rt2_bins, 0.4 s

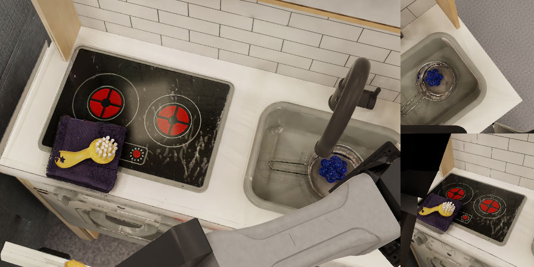R 304 -342 136, 33 -21 -92, -59 -80 -3, 74. Camera 84 -164 916, 34 10 -93, 27 -96 0

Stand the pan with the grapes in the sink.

0 129 129 129 129 128 128 0
